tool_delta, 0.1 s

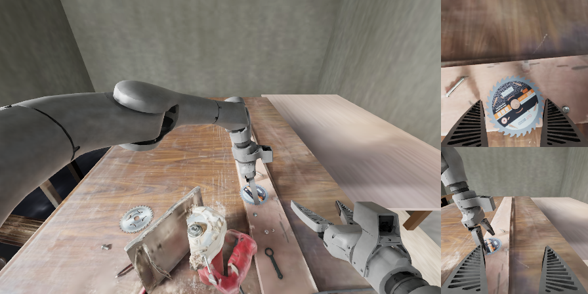R 271 414 337, -3 36 93, 100 3 2, 119. L 142 560 531, 26 97 0, -1 1 -100, 119. Base. Camera 603, 0 54 84, 100 0 0

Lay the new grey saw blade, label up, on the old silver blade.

R500500500 L500498504500500500501
